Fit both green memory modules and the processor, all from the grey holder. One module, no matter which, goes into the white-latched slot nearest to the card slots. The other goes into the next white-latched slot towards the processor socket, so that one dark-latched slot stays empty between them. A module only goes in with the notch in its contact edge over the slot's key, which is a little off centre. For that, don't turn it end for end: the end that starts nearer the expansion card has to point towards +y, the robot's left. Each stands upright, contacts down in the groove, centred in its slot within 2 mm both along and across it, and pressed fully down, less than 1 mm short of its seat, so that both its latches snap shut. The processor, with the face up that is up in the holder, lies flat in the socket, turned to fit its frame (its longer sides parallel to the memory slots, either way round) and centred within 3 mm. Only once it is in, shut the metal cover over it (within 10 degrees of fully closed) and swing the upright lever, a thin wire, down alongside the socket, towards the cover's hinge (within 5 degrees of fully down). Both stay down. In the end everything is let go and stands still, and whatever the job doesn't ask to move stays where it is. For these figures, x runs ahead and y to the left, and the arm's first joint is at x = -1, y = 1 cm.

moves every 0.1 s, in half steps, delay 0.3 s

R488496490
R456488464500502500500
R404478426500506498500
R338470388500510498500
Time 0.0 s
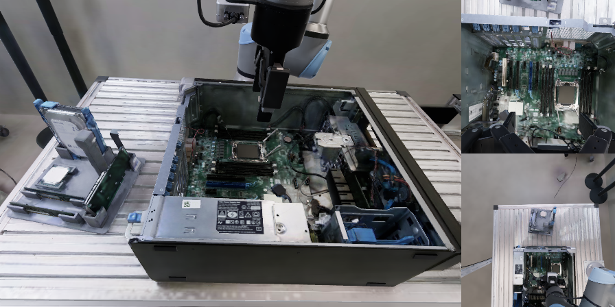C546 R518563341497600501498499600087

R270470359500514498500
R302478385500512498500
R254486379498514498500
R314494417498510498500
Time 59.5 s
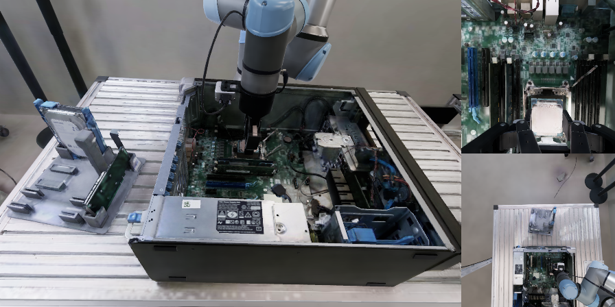C546 R519606360500600500501500600045

R500506500
R500506500
R500506500
R500508500
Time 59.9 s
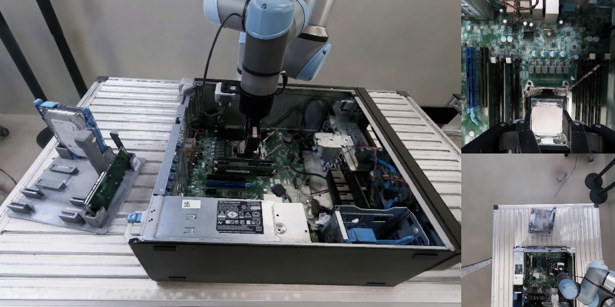C546 R519607360500600500501500600045

R500508500
R500508500
R500508500
R500506500
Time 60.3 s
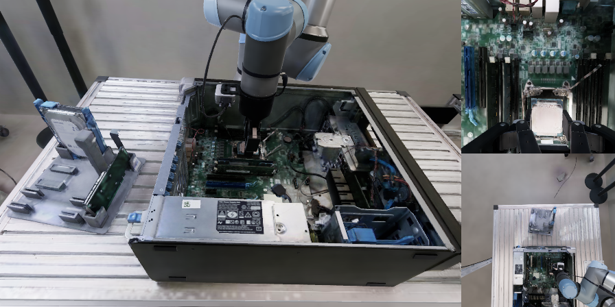C546 R519608360500600500501500600045

R500504500
R500504500
hold
hold
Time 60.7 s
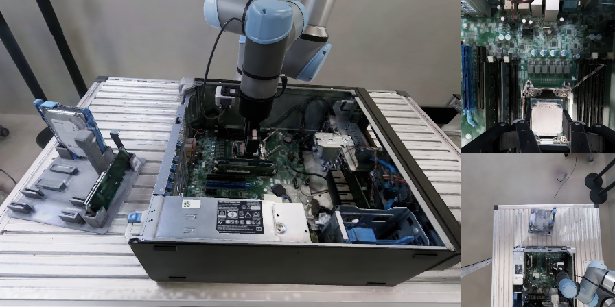C546 R519609360500600500501500600045

hold
hold
hold
R500498500500500500514
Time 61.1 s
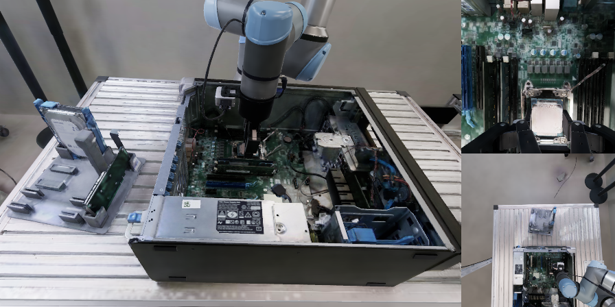C546 R519609360500600500501500600045

R500498500500500500507
R500498500500500500507
R500498500500500500507
R500496500500500500507
R500496498
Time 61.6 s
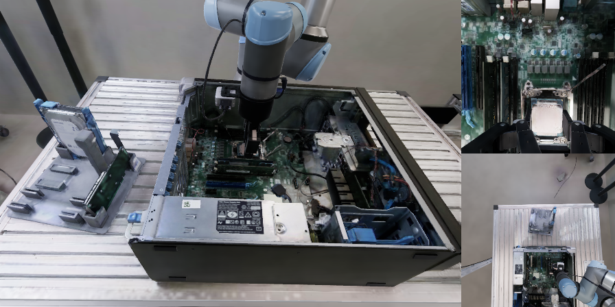C546 R519610360500600500501500600045

R500488498
R498480498
R500482498
R500486498
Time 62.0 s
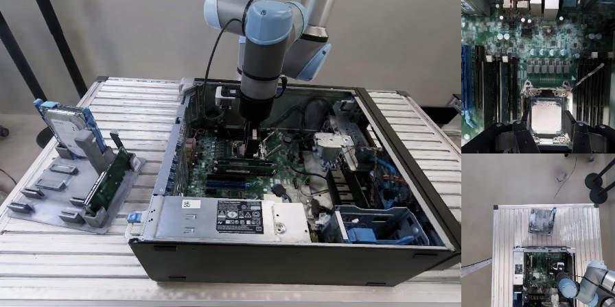C546 R519609360500600500501500600052

R500492498
R500496498
hold
hold
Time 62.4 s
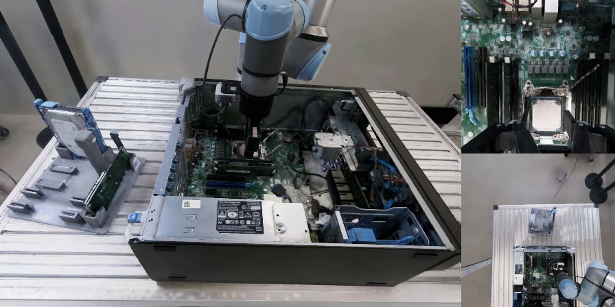C546 R519607360500600500501500600052

hold
R520480496
R568436492
R618392496
R630380502
R606402506
R572434508
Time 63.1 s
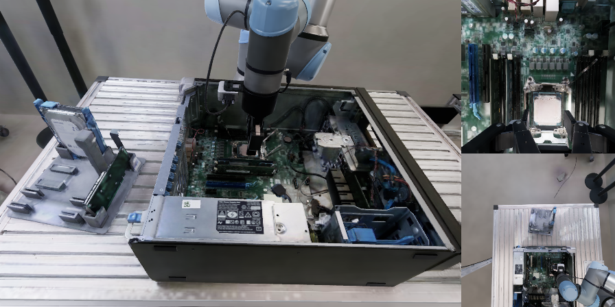C546 R522604360500600500501500600052

R540464506
R520482504
R510492502
R504496500
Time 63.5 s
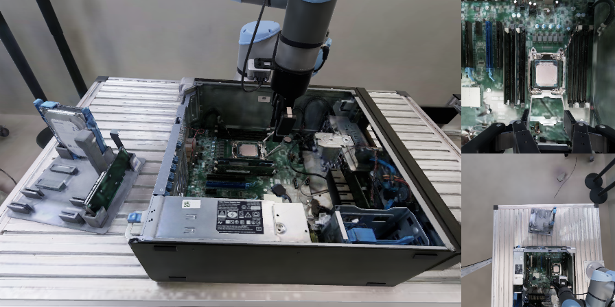C546 R535592360500600500501500600052

hold
hold
hold
R510502500500500500480
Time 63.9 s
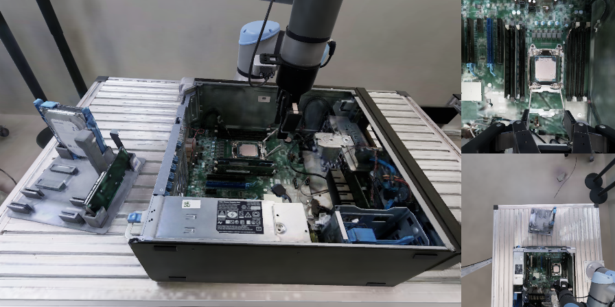C546 R536591360500600500501500600052

R520504500500500500480
R530506500500500500460
R538508500500500500460
R536516500500500500460
R532524500500500500468
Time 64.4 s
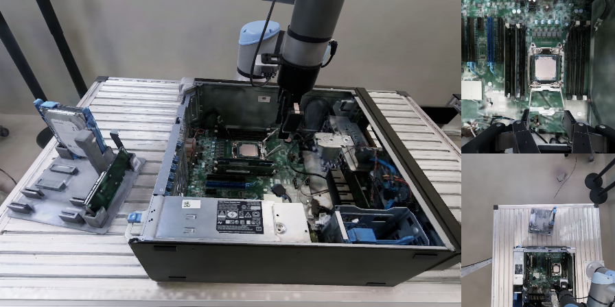C546 R537591360500600500501500600047

R520534500500500500478
R510542502500500500488
R492534502500500500493
R478524502
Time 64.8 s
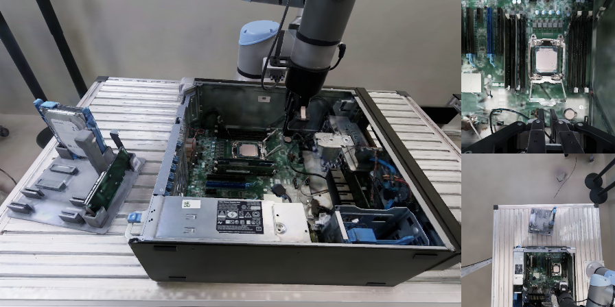C546 R542592360500600500501500600009

R466512502
R458502502
R456496502
R454492502
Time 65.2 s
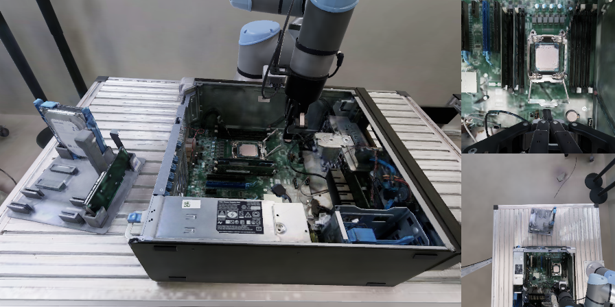C546 R541596360500600500501500600000

R454490504
R452490502
R452492502
R450494500
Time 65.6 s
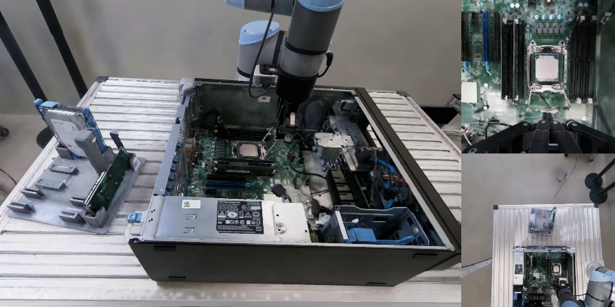C546 R536596360500600500501500600000

R450500500
R450504500
R452510502
R454514502
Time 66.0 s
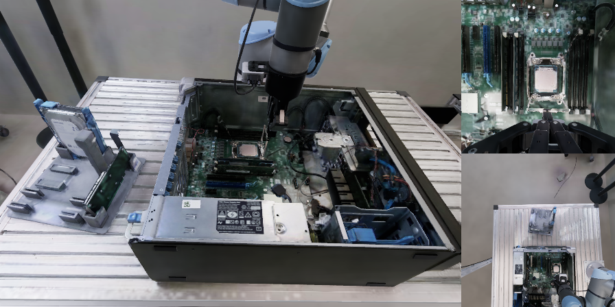C546 R531595360500600500501500600000

R456520502
R458524502
R468520502
R470522502
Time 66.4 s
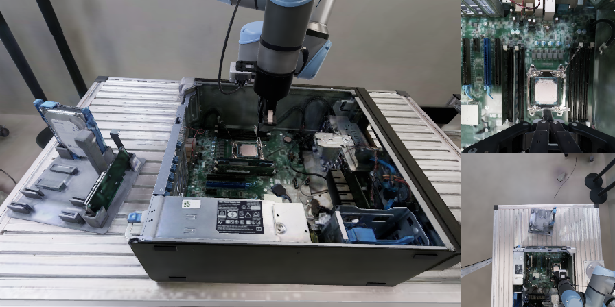C546 R525595360500600500501500600000

R472522502
R476522502
R478522502
R480524502
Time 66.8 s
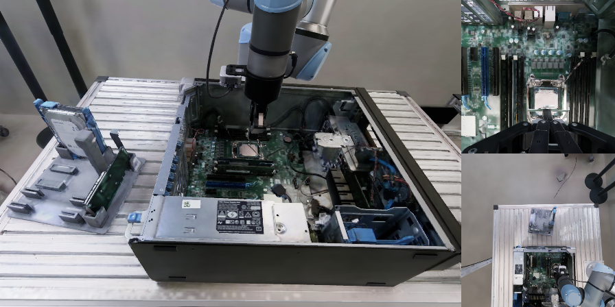C546 R520598360500600500501500600000

R480524502
R484520502
R486520502
R488518502
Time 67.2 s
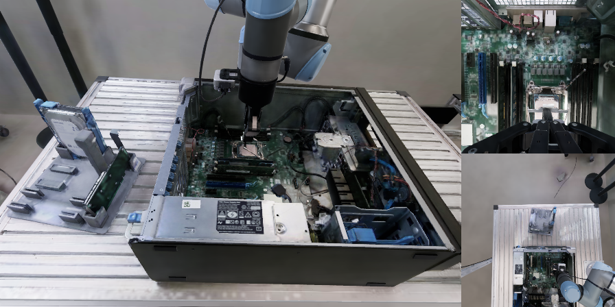C546 R518600360500600500501500600000

R488518502
R490518502
R490516502
R492514502
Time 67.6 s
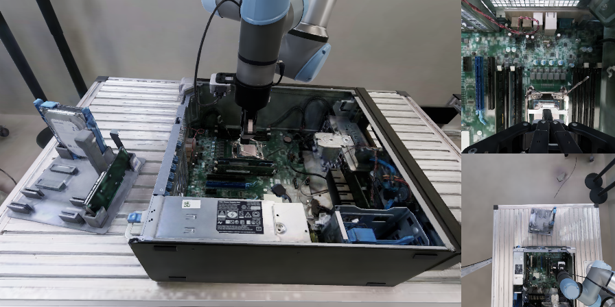C546 R516602360500600500501500600000

R494514502
R494514502
R496514502
R496512502
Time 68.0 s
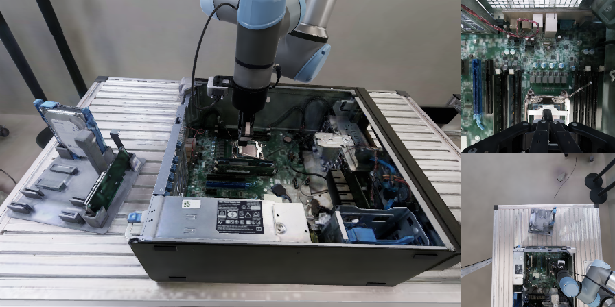C546 R515604360500600500501500600000

R498512502
R498510502
R498510502
R498510502
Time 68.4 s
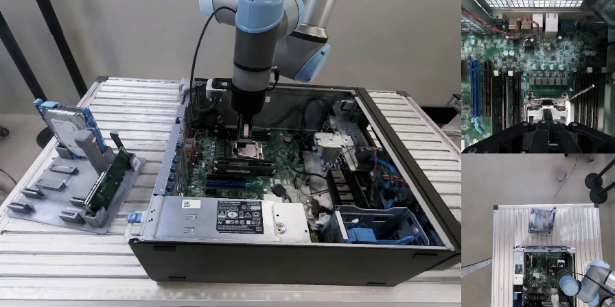C546 R514605360500600500501500600000

R498510502
R498510502
R498510502
R498510502
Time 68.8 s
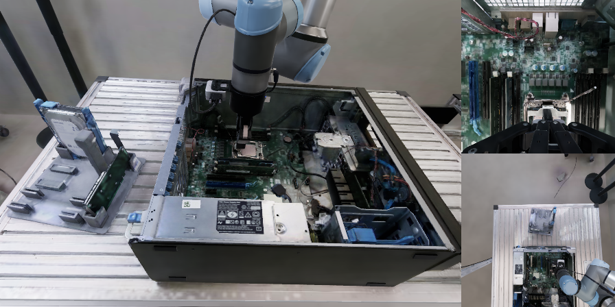C546 R514606360500600500501500600000

R498510502
R500510502
R500510502
R500508502
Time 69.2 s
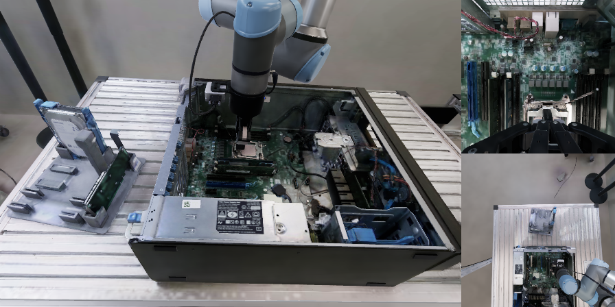C546 R513607360500600500501500600000

R500506502
R500504502
R500504502
hold
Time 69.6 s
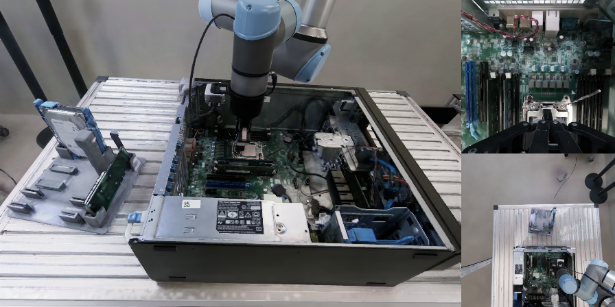C546 R513608360500600500501500600000

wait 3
R498490502506500500500
R494478502510500500500
R488468504514500500500
R482460502518500500500
R476460502520500500500
R470462504522500500500
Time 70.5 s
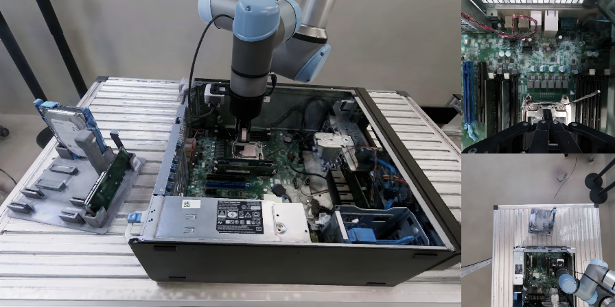C546 R513608360500600502501498600000

R466468506522500500500
R462472506522500500500
R458476506524500500500
R456476508524500500500
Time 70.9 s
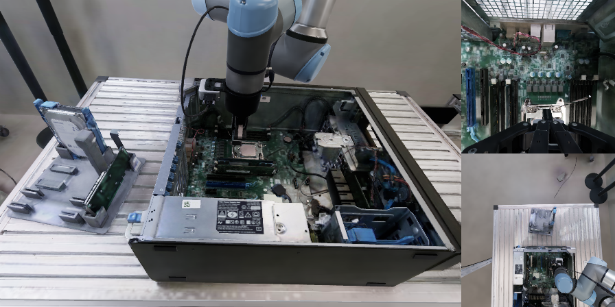C546 R510603361500600510501490600000

R454478508524500500500
R454478508522500500500
R454478508522500500500
R454478508522500500500
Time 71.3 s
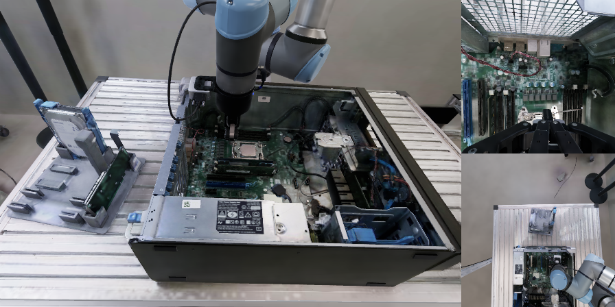C546 R506600362500598519501481598000

R456478512522500500500
R458480518522500500500
R466482526520500500500
R472486534518500500500
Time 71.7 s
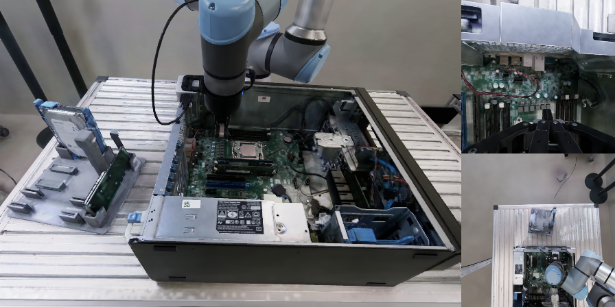C546 R500598363500596529501471596000

R484488538514500500500
R494492542512500500500
R510492534508500500500
R524494526
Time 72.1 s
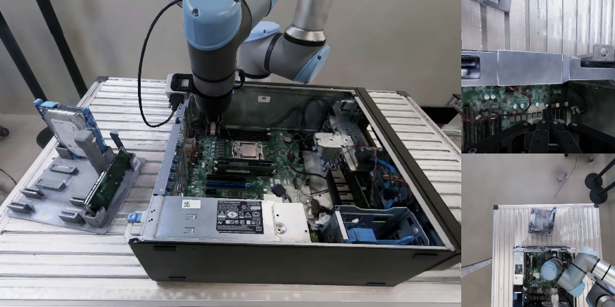C546 R496596366501593537501463593000

R536494516
R542494506
R546492502
R548492498498500500500
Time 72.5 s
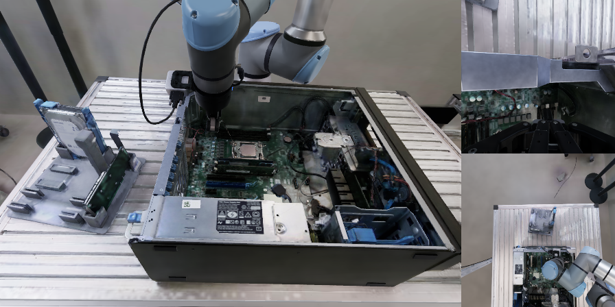C546 R497595370501592540501460592000

R548494496
R550496496496500500500
R550500496494500500500
R550502496494500500500
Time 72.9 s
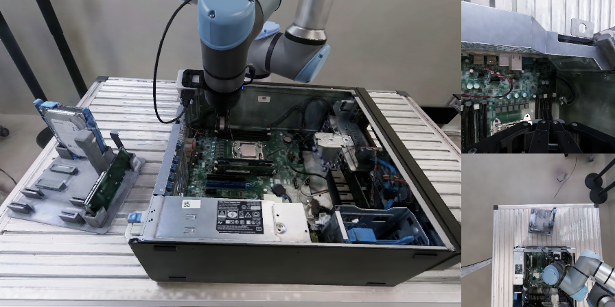C546 R502595370501591540501460591000

R548508494492500500500
R546510494490500500500
R536510496492500500500
R534512496492500500500
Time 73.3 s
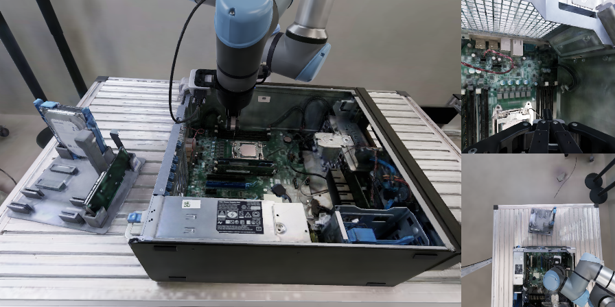C546 R508595370501592539501461592000

R532514496492500500500
R526512498492500502500
R526514498492500502500
R524516498492500502500
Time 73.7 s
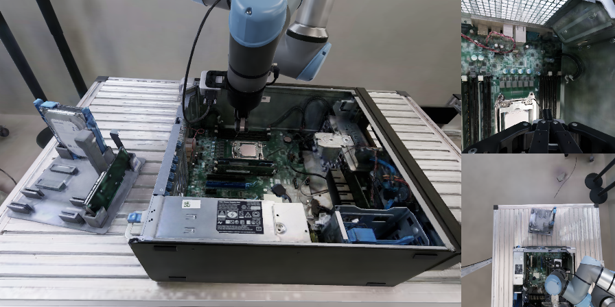C546 R512596369501593536501464593000

R524516498492500500500
R518514498
R516514498
R514514498496500500500
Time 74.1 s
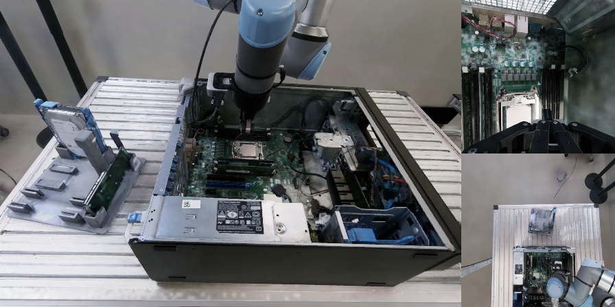C546 R516598369500595533501467595000

R514514498
R514514500496500500500
R514514500
R512512500496500500500
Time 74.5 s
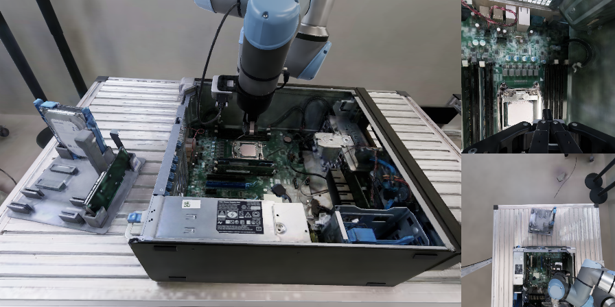C546 R518600369501595530501470595000

R510512500
R510510500496500500500
R508510500
R508508500
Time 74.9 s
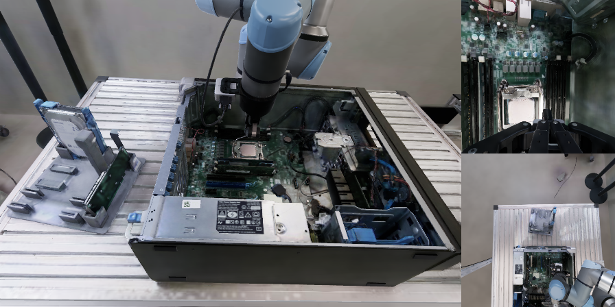C546 R519601369501596529501471596000

R506506498
R506506498496500500500
R506506498
R506506500
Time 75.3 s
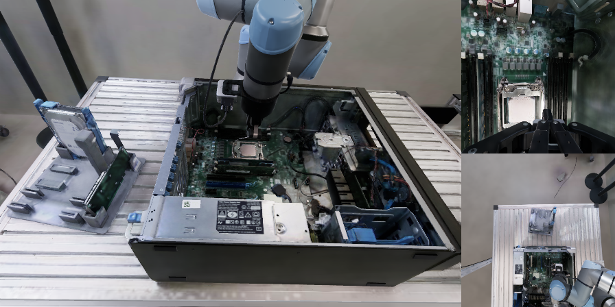C546 R520603369501596528501472596000

R506504500
R504504500
R504506500
R504506500
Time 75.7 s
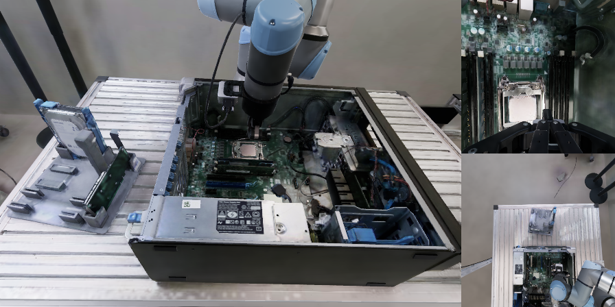C546 R521604368501596527501473596000

R504508500
R504508500
R504506500
R502504500
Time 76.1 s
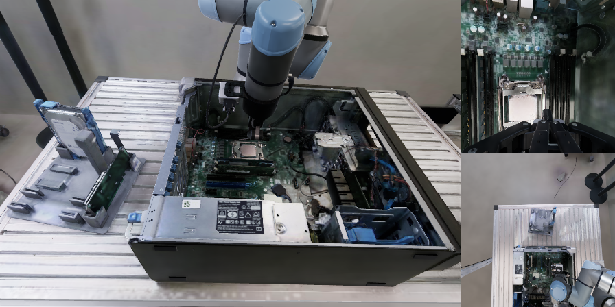C546 R521604368501596526501474596000

hold
hold
hold
hold
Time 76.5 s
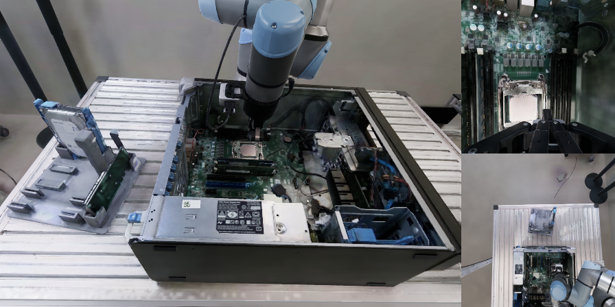C546 R521605368501597526501474597000

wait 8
R502490500
R502478500
R506468494500500500540
R508460488500500500540
R506466488498500502540
R506476490500500500540
R504486494500500500530
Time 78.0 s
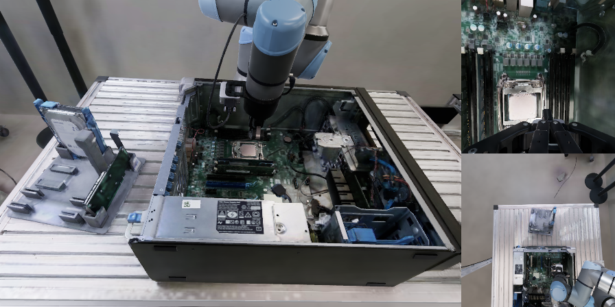C546 R522603368501596527501473596000

R502492496500500500514
R502494498
R500496498
hold
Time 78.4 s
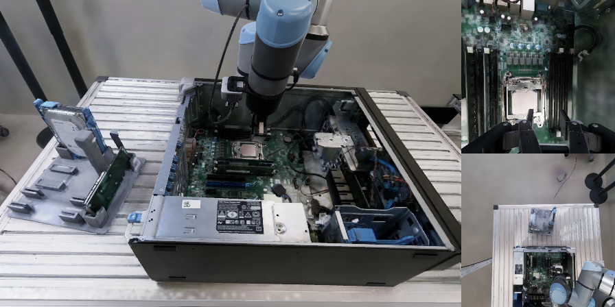C546 R522600367501596526501474596040

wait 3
R506476480
R524428440
R548380406
R556368402
R548394424
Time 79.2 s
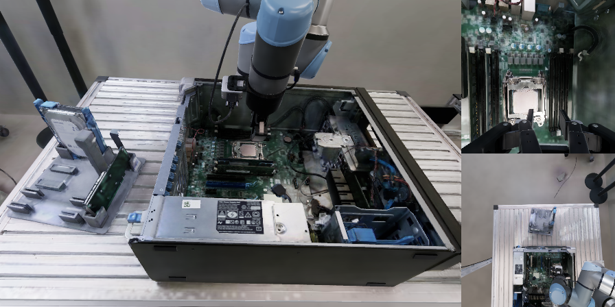C546 R522599366501596526501474596040

R534428452
R520460474
R510482488
R506492494
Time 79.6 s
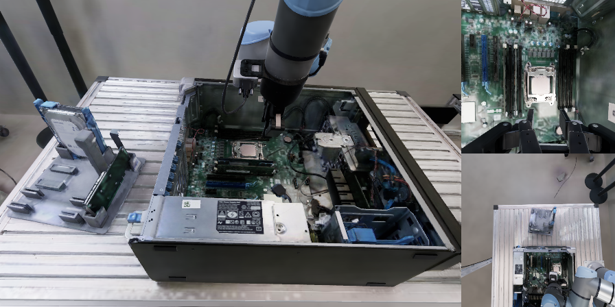C546 R528585356501597526501474597040

R502498498
hold
hold
hold
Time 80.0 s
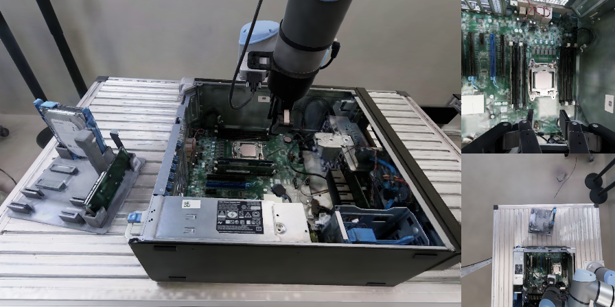C546 R529582353501597526501474596040

hold
hold
hold
hold
